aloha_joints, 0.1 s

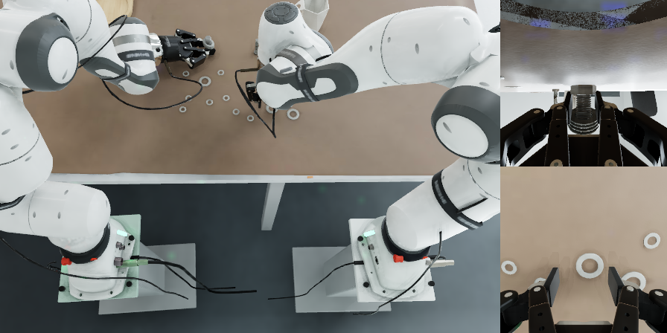R joints 22 2 20 -137 -1 139 38, 359 -68 30, -1 1 -100, 9 -100 -1, 58. L joints -10 18 -10 -131 -112 134 -29, 558 111 21, 38 -83 -41, 91 41 1, 31. Camera -219 6 985, 37 -2 -93, 0 -100 2
[-0.171, 0.315, -0.174, -2.280, -1.958, 2.337, -0.514, 0.35, 0.387, 0.032, 0.348, -2.394, -0.016, 2.420, 0.666, 0.66]

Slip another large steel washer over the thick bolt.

[-0.173, 0.328, -0.174, -2.277, -1.950, 2.342, -0.518, 0.00, 0.385, 0.058, 0.343, -2.413, -0.045, 2.462, 0.704, 0.66]
